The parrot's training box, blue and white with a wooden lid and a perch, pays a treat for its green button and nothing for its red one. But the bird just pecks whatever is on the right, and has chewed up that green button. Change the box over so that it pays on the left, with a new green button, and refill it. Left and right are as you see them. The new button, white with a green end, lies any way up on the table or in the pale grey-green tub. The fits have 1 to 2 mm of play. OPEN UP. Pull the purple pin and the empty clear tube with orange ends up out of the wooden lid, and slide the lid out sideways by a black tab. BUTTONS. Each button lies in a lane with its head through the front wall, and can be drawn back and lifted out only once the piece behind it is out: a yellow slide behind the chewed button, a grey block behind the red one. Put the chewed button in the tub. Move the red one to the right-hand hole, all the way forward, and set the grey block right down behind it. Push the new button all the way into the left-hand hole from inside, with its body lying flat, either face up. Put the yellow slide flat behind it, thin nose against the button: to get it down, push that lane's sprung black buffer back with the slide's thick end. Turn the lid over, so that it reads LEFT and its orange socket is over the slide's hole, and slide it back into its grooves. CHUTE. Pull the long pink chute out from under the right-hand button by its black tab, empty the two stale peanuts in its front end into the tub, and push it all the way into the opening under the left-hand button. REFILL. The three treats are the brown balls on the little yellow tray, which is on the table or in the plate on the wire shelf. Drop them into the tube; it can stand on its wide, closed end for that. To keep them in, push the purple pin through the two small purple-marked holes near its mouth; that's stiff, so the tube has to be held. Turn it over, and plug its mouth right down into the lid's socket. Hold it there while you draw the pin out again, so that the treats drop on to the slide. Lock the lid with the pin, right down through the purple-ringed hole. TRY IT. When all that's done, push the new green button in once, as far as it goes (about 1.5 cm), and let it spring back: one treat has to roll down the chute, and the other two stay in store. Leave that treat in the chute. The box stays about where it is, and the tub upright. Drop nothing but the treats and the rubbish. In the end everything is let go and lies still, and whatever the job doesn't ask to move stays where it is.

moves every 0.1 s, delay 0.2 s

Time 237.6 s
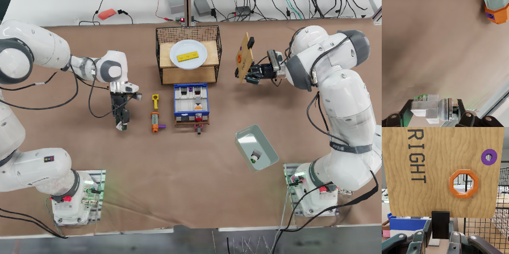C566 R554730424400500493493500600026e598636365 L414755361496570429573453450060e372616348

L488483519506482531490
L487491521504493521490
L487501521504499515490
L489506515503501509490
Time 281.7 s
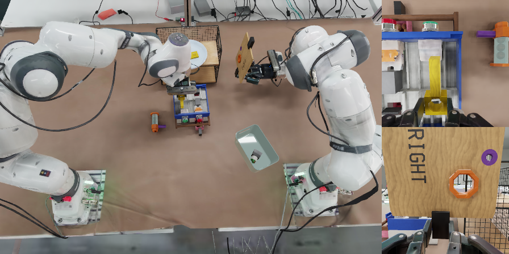C566 R554730424400500493493500600026e598636365 L487739399499600497400498491032e398618344

L507507511
L508506513
L508506510
L508506509
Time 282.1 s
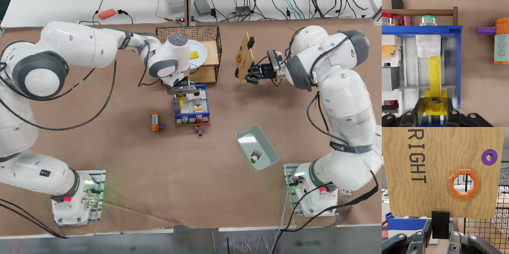C566 R554730424400500493493500600026e598636365 L486741400499600497400498490032e398619345

L507505509
L507505508
L507505508
L507505508
L506505507
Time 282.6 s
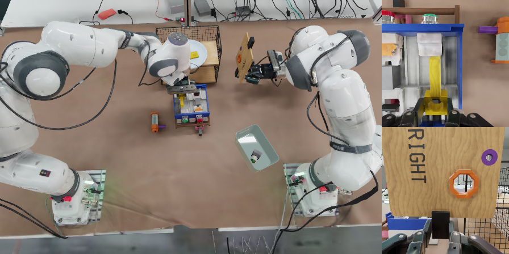C566 R554730424400500493493500600026e598636365 L487741401499600497401499490032e398620346

L504504505
L502503503
L500503501
L500503500
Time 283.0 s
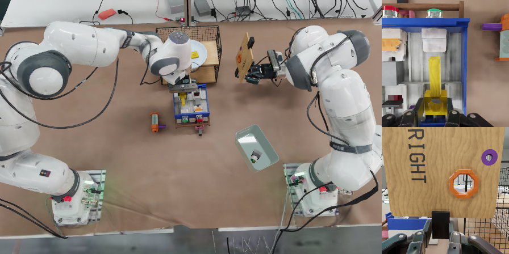C566 R554730424400500493493500600026e598636365 L488741403500600496401499490032e398621347

L499503500
L499503499
L499503499
L499503499
L499503499
L499503499
L499503499
L499503499
L500502500
L500502500
hold
L501502500
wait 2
L501503500503500500490
L500503499506500500490
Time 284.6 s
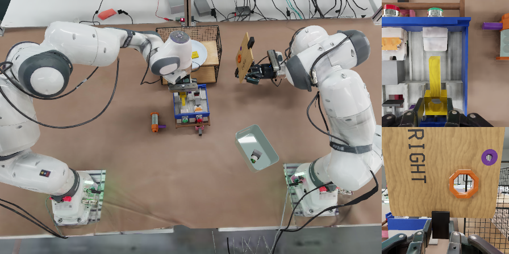C566 R554730424400500493493500600026e598636365 L489741403500600496401499490032e399622348

L499503499508499500490
L498501497510498500490
L497499496511498500490
L496500495512497499490
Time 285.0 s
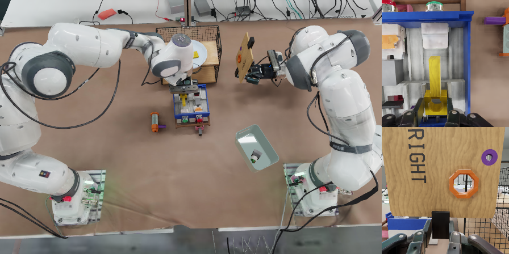C566 R554730424400500493493500600026e598636365 L489743404498600500400498492032e400622348

L495501494512497499490
L494501494511497499490
L494501493508497498490
L494501494505497498490
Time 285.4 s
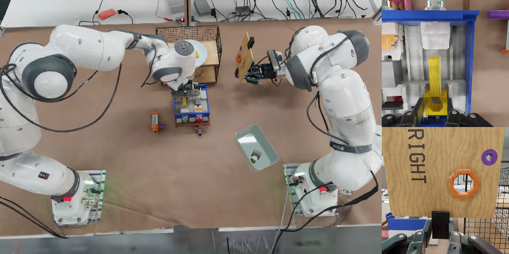C566 R554730424400500493493500600026e598636365 L490744404496599510400497492032e402621345

L494501494503497497490
L494501494502497497490
L494501494502497497490
L494501494502497498490
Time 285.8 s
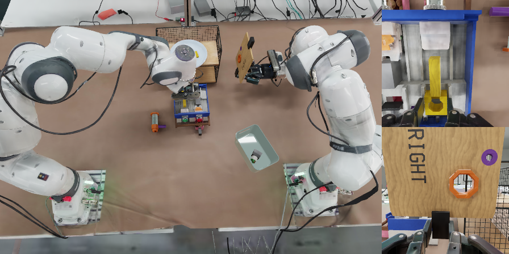C566 R554730424400500493493500600026e598636365 L490744404496599514400497492032e403620344

L494500494502497498490
L494500494502497498490
L494500494502497498490
L494500494502497498490
L494500494502497498490
L494500494501497498490
L494500494501497498490
L494500494501497498490
L494500494501497498490
L494500493502498498490
L495500493502498498490
L495499492503499498490
L496499491503499498490
L496499491503499498490
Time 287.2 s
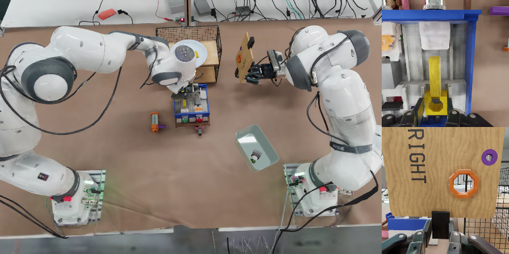C566 R554730424400500493493500600026e598636365 L490744404496599515400497493032e403620344

L496499491502498497490
L496499491502498497514
L496499491502498497514
L496499491502498497514
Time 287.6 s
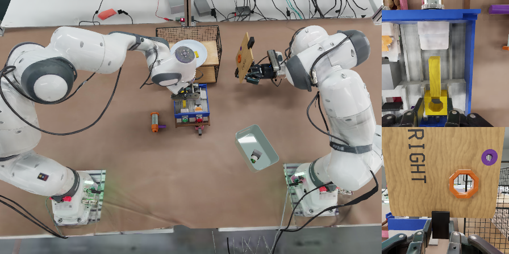C566 R554730424400500493493500600026e598636365 L490744404496599516400497494032e403620343

L496498491502497498510
L495496491501497498500
L494496491
L493496491
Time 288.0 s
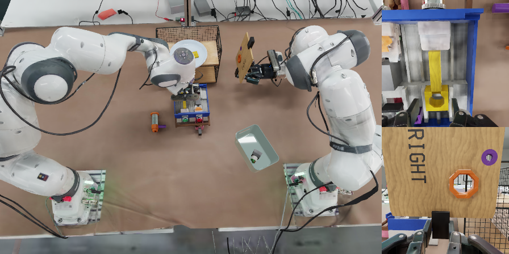C566 R554730424400500493493500600026e598636365 L490745404498599517400499494046e403619343

L492496492
L492496492
L493496495
L495496498
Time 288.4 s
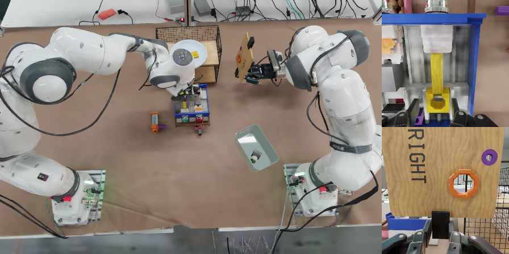C566 R554730424400500493493500600026e598636365 L490745403499598517400500492046e402619342

L498496501
L500497503
L501483502
L502469501
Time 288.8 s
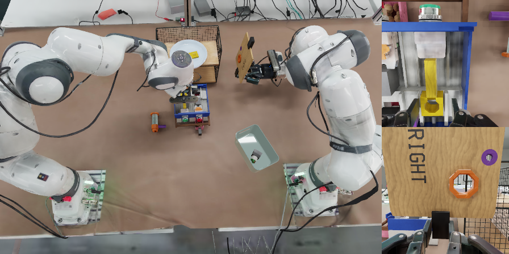C566 R554730424400500493493500600026e598636365 L489744401498598518400499492046e402617341

L502448500
L501432497
L499422495498502502500
L499418495498502502500
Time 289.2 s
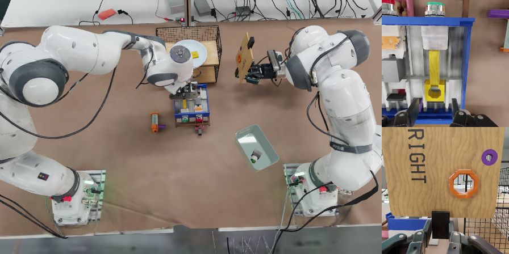C566 R554730424400500493493500600026e598636365 L489736403499598519401501490046e400614338

L501418495497502502506
L503420496496502501506
L504445497496503500506
L505470497495503500500
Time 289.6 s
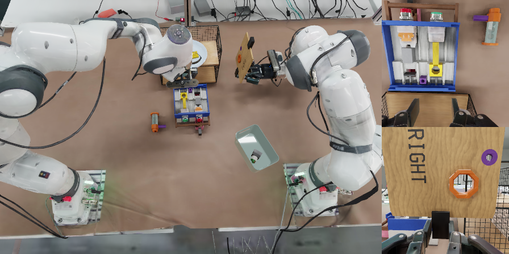C566 R554730424400500493493500600026e598636365 L488712403497598521401500489048e396606328

L506491496494503500500
L507501496494503500500
L508503496494503500500
L508502496494503499500
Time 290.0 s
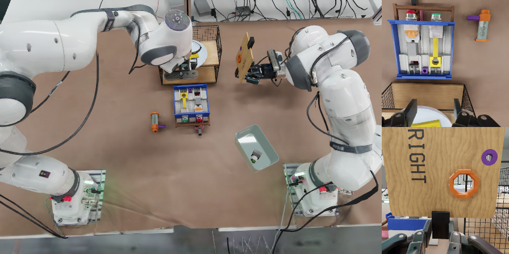C566 R554730424400500493493500600026e598636365 L487700403497597523401499489052e394603323

L509502498494503499500
L508501501496502499500
L507501502
L505501501
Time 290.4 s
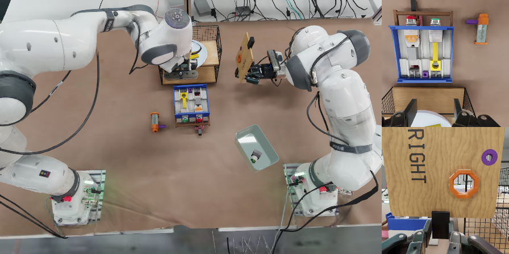C566 R554730424400500493493500600026e598636365 L487701401497598519400499491052e394603323

L503501500
hold
hold
L498498499
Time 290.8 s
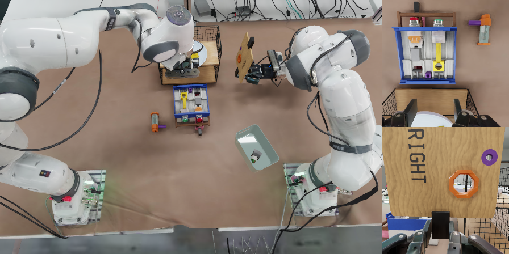C566 R554730424400500493493500600026e598636365 L489701402498599517400500492052e394604326

L498498499
L498499499
L498499500
L498499500
L498499500
L498499500
L498499499e499499498
L500499497499499499500e499499498
L504499494497498497500e500499499
L508500490494496495500e500500500
L513499487491495492500e500500501
L518498486489494490500e500501502
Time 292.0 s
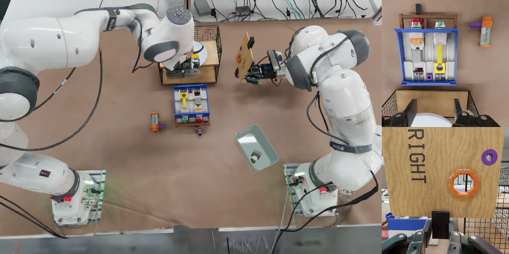C566 R554730424400500493493500600026e598636365 L490702401499599515400501491052e394605326

L523496486487493487500e500502504
L527495487486492485500e500503506
L531493489485490483500e500504508
L535491490484489482500e501505509
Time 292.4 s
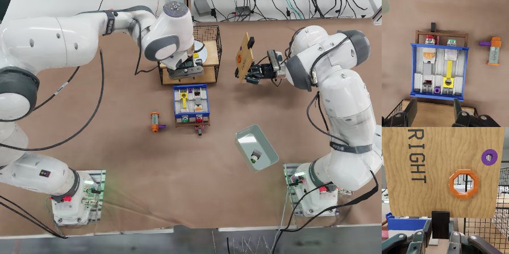C566 R554730424400500493493500600026e598636365 L495701395508600503402509483052e394605326

L539489491482488481500e502506511
L542486493481487479500e502507513
L545483497480485478500e503509515
L546480502479484477500e503510517
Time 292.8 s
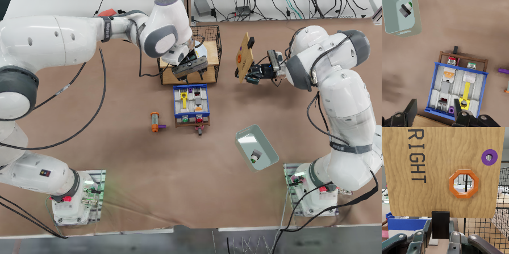C566 R554730424400500493493500600026e598636365 L505696389526596488407522469052e394605327

L546476507479483477500e504511518
L545473512479482477500e504511519
L544470517478481477500e504511519
L541468522478481477500e504512519
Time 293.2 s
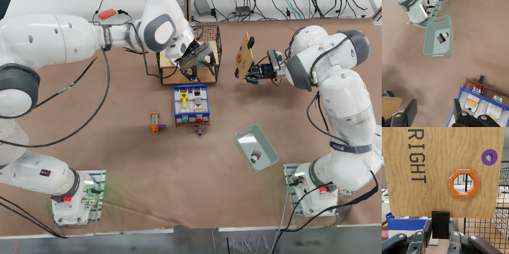C566 R554730424400500493493500600026e598636365 L517688386551582475420534449052e394605328

L538467528479480477500e504512519
L534467533479479478500e503512519
L530467538479479479500e503512518
L526468540479479480500e503512518
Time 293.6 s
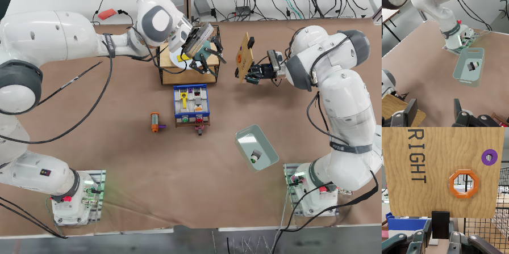C566 R554730424400500493493500600026e598636365 L528675389574560470441537428052e394607331

L522470543480480480500e503512518
L518473546480480481500e504512517
L514477547481480483500e504512517
L511481548482481485500e504512516
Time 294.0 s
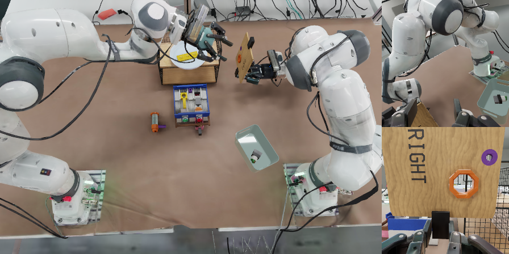C566 R554730424400500493493500600026e598636365 L535662398591536477465531411052e394608333

L508485547483482486500e503512516
L505488545484483488500e503511515
L503493543485484489500e503511514
L501496540486486491500e503510513
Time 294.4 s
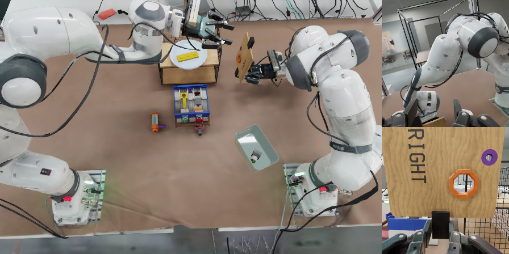C566 R554730424400500493493500600026e598636365 L537653408598515489486518403052e394610335

L501499536488487492500e503510513
L500503533490489494500e503509512
L500506528492491496500e503509511
L500509523494493498500e503508510
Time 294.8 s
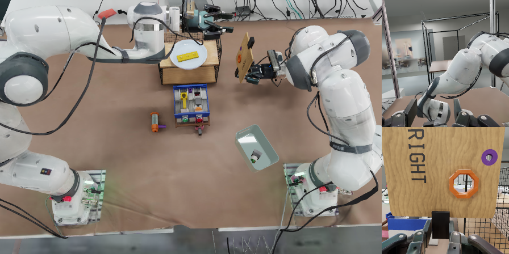C566 R554730424400500493493500600026e598636365 L537647417600503500499506400052e394611337

L501511519496495499500e503508509
L501512516497496500500
L501512514498496501500
L501513513498496501500
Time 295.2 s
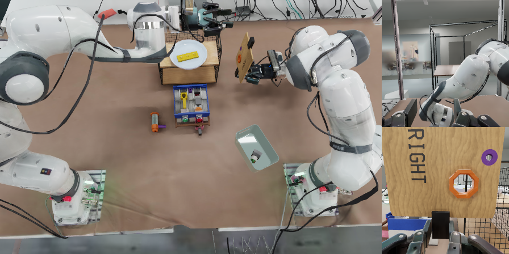C566 R554730424400500493493500600026e598636365 L537646420600500503503502400052e394611338

L501513512498496501500
L502512510498497501500
L503508507
L503504504
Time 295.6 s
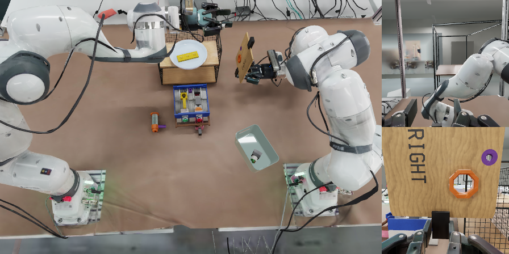C566 R554730424400500493493500600026e598636365 L536648422600500506506500400052e394612338

L503500501
L501499499
L500498498
L499499499
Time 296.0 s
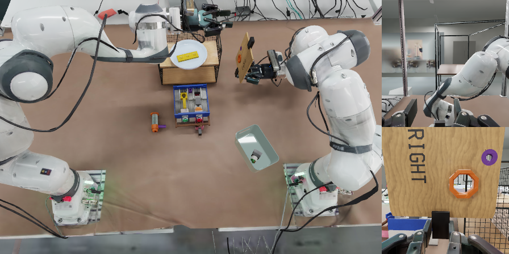C566 R554730424400500493493500600026e598636365 L537649424600500507507499400052e395613340

L498499499
L498500499
L498500499
L498499498
L499499498
L499499498
L499514498
L499529498
L499544498
L500543497
L500546498
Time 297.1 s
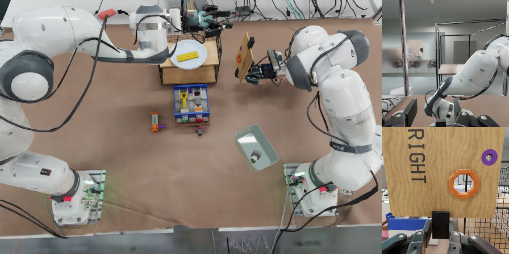C566 R554730424400500493493500600026e598636365 L537652424600501508508500400052e395614340

L501546498
L501546497
L501539497500502498500
L501534497500502498500
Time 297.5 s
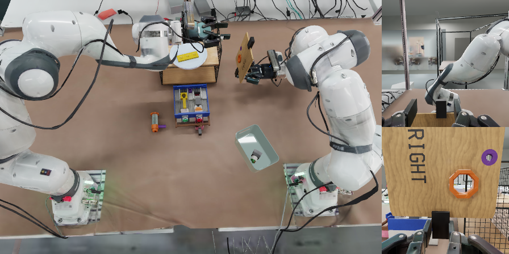C566 R554730424400500493493500600026e598636365 L537665424600502509509500400052e396617344

L501528497500502498500
L501523496500502498500
L501519496500502498500
L501516496499502497500
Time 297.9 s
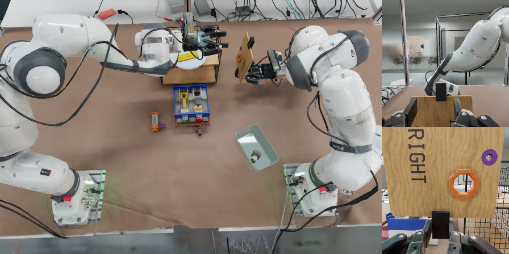C566 R554730424400500493493500600026e598636365 L537676424600503508508500400052e396620347

L501514496499502497500
L500513496499502498500
L500512496
L501511496
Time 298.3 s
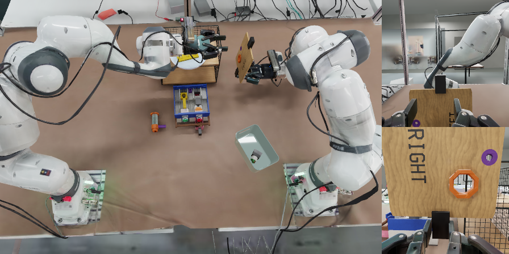C566 R554730424400500493493500600026e598636365 L537680424600502508508500400052e397622349

L501510496
L501508496
L501506496500502497500
L501504496500501497500
